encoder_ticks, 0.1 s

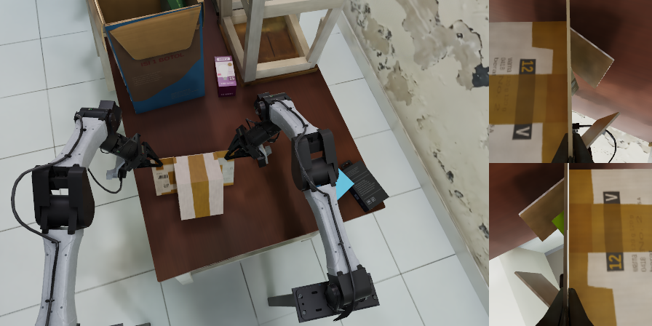R joints 6 168 136 -76 -57 99, 448 -119 137, -26 81 -52, -91 -2 42, 2. L joints -11 163 134 -72 49 -110, 448 94 154, -27 -71 -65, 90 5 -42, 2. Camera 37 4 1103, 36 -16 -92, -19 -98 9
2122,3961,3594,1186,1402,3171,2,1920,3898,3576,1223,2600,800,2

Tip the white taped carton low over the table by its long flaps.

2124,3965,3599,1183,1407,3173,0,1922,3906,3577,1226,2604,802,0
